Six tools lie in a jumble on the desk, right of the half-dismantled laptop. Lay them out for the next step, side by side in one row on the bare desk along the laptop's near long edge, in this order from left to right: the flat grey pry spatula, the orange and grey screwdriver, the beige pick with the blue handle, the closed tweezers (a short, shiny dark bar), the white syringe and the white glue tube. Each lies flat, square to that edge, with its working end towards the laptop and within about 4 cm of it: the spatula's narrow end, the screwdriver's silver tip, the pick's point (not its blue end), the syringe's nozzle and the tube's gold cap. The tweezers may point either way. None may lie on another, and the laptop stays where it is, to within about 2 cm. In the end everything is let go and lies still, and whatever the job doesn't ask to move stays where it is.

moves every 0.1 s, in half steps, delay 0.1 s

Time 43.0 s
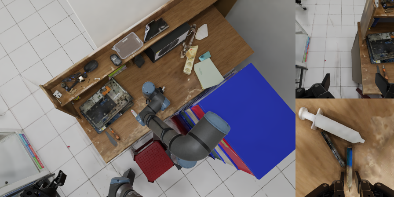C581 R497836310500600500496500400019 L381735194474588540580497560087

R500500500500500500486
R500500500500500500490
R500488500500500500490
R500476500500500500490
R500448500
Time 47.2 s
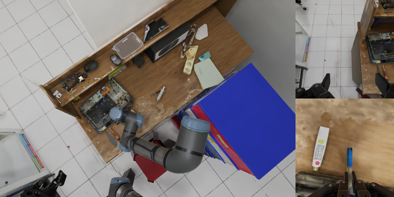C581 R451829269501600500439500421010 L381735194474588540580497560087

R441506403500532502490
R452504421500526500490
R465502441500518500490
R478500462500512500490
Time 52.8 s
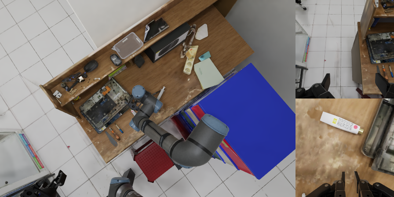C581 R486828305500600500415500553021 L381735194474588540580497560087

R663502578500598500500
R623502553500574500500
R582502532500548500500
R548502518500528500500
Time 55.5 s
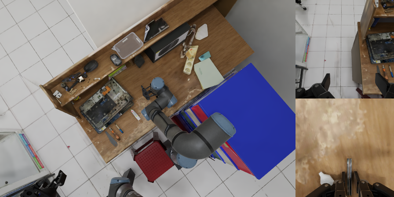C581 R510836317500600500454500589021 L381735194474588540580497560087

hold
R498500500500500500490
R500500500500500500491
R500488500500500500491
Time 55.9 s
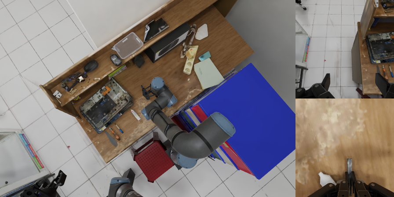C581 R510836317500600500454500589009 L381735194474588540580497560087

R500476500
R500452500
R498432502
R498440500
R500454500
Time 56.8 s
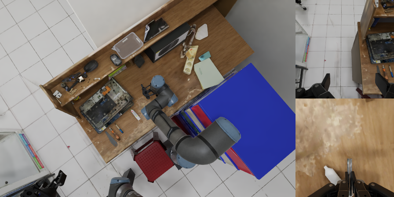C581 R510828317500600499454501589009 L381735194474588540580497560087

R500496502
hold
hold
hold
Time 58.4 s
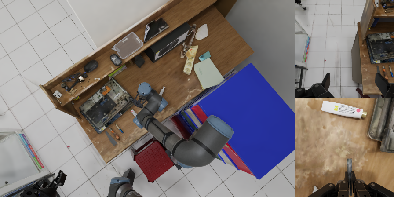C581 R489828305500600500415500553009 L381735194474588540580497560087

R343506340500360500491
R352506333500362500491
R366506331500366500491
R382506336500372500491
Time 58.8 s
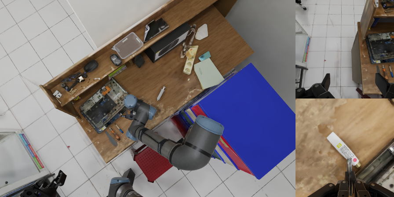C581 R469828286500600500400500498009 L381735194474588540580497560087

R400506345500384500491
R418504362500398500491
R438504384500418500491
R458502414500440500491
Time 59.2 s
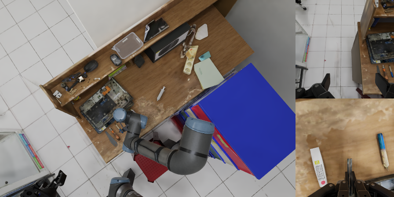C581 R456829268500600500413500450009 L381735194474588540580497560087

R475502443500462498491
R485502467500478498491
R493502483500488498491
R497502491
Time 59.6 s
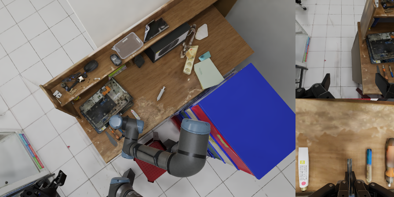C581 R452829260500600500424500434009 L381735194474588540580497560087

R499500496
hold
hold
hold
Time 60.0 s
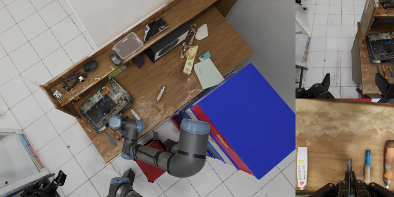C581 R452829259500600500426500433009 L381735194474588540580497560087

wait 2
R500512500
R500522500
R500532500
R502536500
R502534500
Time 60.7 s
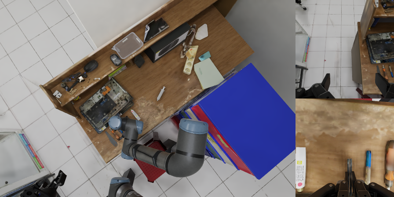C581 R452831259500600500426500433009 L381735194474588540580497560087

R502528500
R502522500
R502514500
R502510500
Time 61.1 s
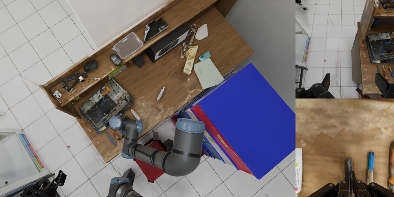C581 R452835259500600500426500433009 L381735194474588540580497560087

R502506500500500500525
R502504500500500500525
R502502500500500500525
R502502500500500500525
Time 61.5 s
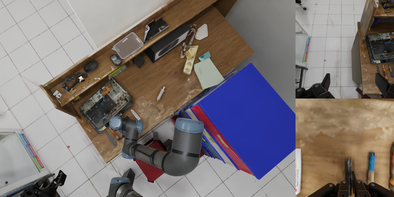C581 R452836259500600500426500433013 L381735194474588540580497560087

R502490500500500502517
R500478500
R500458500
R500440500
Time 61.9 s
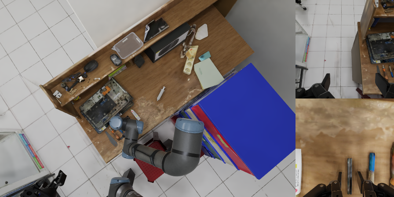C581 R452835259500600500426500433034 L381735194474588540580497560087

R498446500
R498458500
R498474500
R498484500
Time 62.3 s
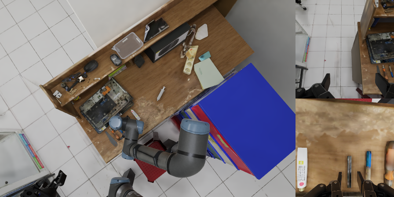C581 R452829259500600500426500433034 L381735194474588540580497560087

R498490500
R498494500
hold
hold
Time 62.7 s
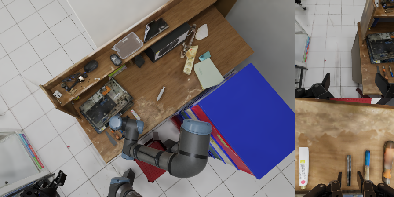C581 R452828259500600500426500433034 L381735194474588540580497560087

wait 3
R506502513500506498500
R527502547500522498500
R561502597500544498500
R604504651500568498500
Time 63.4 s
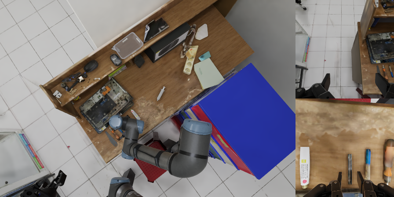C581 R453828261500600500424500435034 L381735194474588540580497560087

R651504696500592500500
R633504662500578500500
R669504677500592500500
R703502680500602500500
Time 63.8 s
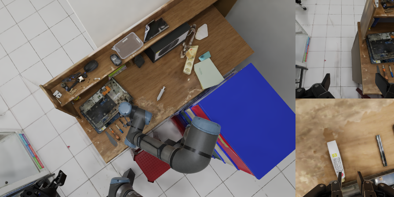C581 R467828281500600500407500462034 L381735194474588540580497560087

R669502642500584500500
R699502643500592500500
R717502632500596500500
R676500599500576500500
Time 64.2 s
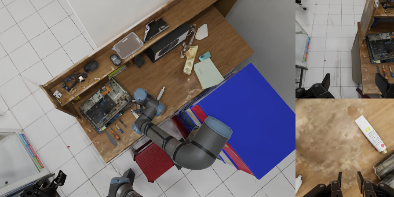C581 R488828300500600500400500499034 L381735194474588540580497560087

R684500590500578500500
R669500571500570500500
R641500554500558500500
R602502535500540500500
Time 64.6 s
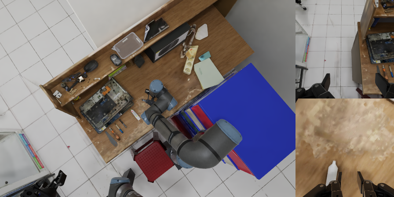C581 R510828312500600500405500532034 L381735194474588540580497560087

R562502519500524500500
R533502508500512500500
R516500503
R508500499
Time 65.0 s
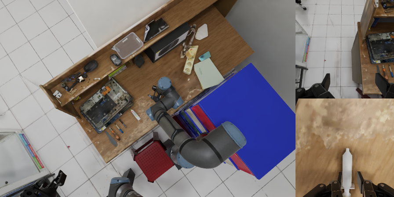C581 R520828315500600500410500544034 L381735194474588540580497560087

R504500499
hold
hold
hold
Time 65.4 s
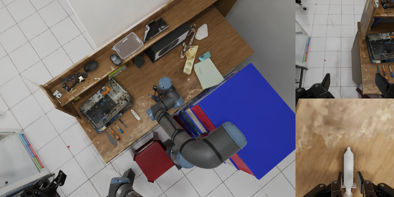C581 R521828315500600500411500545034 L381735194474588540580497560087

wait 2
R500512500
R500524502
R500534502
R500540502
R500542502
R502532500
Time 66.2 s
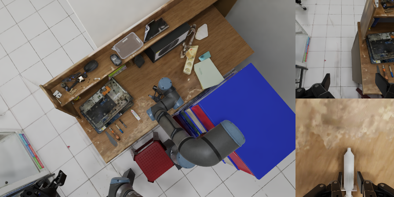C581 R521831315500600500411500545034 L381735194474588540580497560087

R502526500
R502520500
R502514500
R500510500
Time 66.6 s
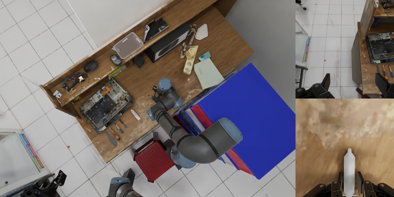C581 R521835316500600500411500545034 L381735194474588540580497560087

R500508500
R500506500
R500504500498502500466
R500504500498502500466
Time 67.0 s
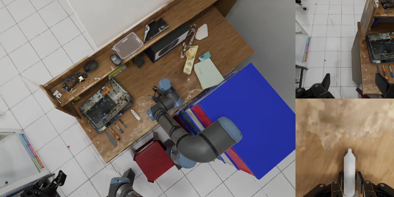C581 R521835316500600500411500545034 L381735194474588540580497560087

R500504500498502500466
hold
R500500500500500500478
R500500500500500500478
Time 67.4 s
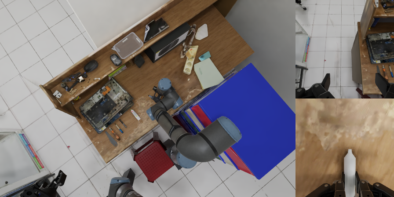C581 R521836316500600500411500546021 L381735194474588540580497560087

R500488500500500500478
R500476500
R500454500
R500434502
R500442500502476500490
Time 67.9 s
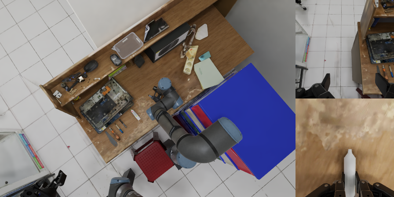C581 R521834315500600499411500546021 L381735194474588540580497560087

R500456500502454500490
R500472500502410500490
R500484502502372500490
R500490502502344500490
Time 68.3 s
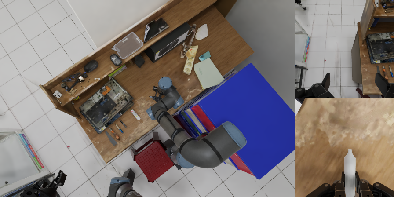C581 R521828315500600500404500529021 L381735194474588540580497560087

R500494502500326500490
R500496502500318500490
R500496502500312500490
R500496502500308500490
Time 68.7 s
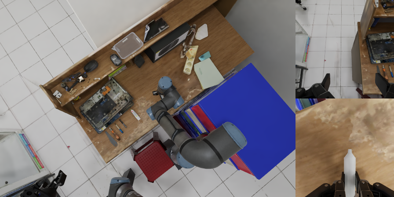C581 R521828315500600500407500464021 L381735194474588540580497560087

R498496500500302500490
R498498500500298500490
R498498500500292500490
R498498500502310500490
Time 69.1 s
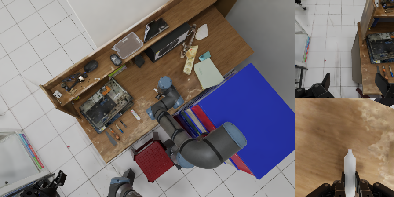C581 R521828315500600499453500412021 L381735194474588540580497560087

R500498500502330502490
R500496500502370502490
R500496500500410500490
R500496500500448500490
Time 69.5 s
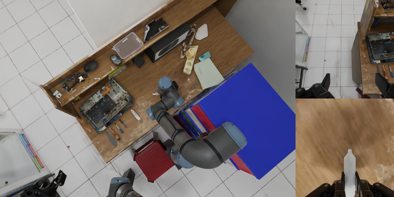C581 R521828315500600500518500402021 L381735194474588540580497560087

R500498500500474500490
R500496502500488500490
hold
hold
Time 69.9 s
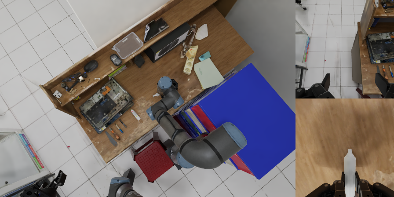C581 R521828315500600499534499406021 L381735194474588540580497560087

hold
hold
hold
hold
hold
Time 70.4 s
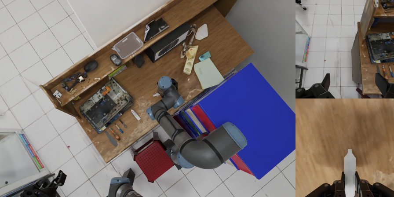C581 R521827316500600500535499406021 L381735194474588540580497560087

hold
R496502497500498500490
R481502491500486500490
R461504481500470500490
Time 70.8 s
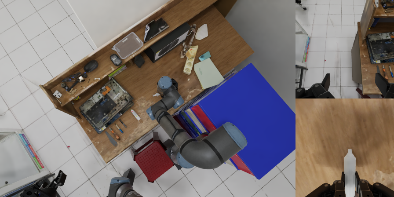C581 R521827316500600500534500406021 L381735194474588540580497560087

R436504469500450500490
R412506457500430500490
R390506443500410500490
R372506428500394500490
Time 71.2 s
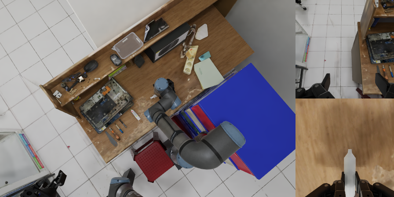C581 R514827313500600500550500414021 L381735194474588540580497560087

R359508411500380500490
R351508396500370500490
R349508383500362500490
R351508373500358500490
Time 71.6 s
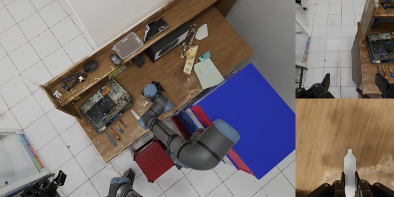C581 R497828303500600500584500446021 L381735194474588540580497560087

R359508365500356500490
R367508360500358500490
R380508360500364500490
R395508365500372500490
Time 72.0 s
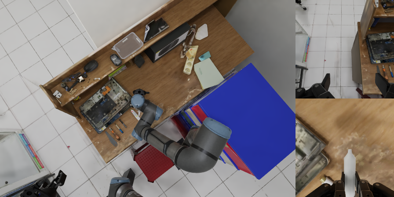C581 R480829287500600500600500503021 L381735194474588540580497560087

R410508373500384500490
R426506388500400500490
R443506407500418500490
R461504431500440500490
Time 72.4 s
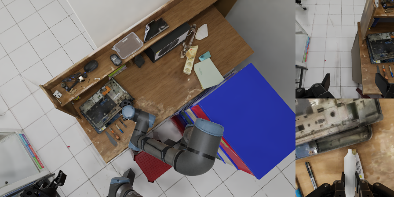C581 R468830272500600500587500550021 L381735194474588540580497560087

R475502455500462500490
R486502473500478500490
R494502487500488500490
R497502493500494500490
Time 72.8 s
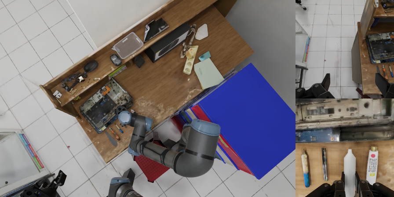C581 R464830266500600500576500565021 L381735194474588540580497560087

R501502496
hold
hold
hold
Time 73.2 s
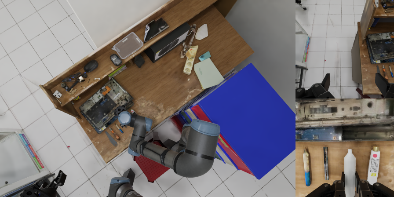C581 R464830265500600500575500567021 L381735194474588540580497560087

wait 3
R500510500
R498520500
R500528500
R500534500
R500530500
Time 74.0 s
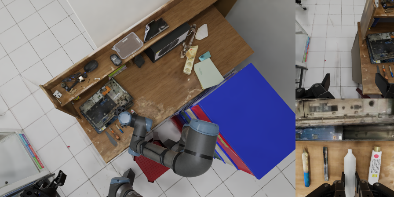C581 R464832265500600500574500567021 L381735194474588540580497560087

R500524500
R500518500
R500514500
R500510500
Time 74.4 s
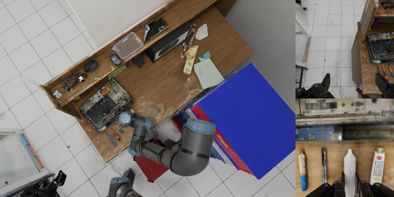C581 R464835265500600500574500567021 L381735194474588540580497560087

R502508500500500500514
R502506500500500500510
R502504500500500500510
R500502500500500500510
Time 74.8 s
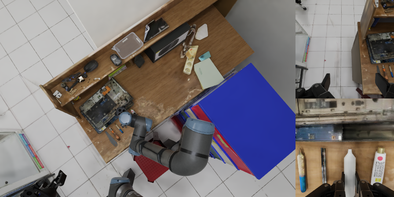C581 R464835265500600500574500567022 L381735194474588540580497560087

R500490500500500498509
R500476500
R500456500
R498438502
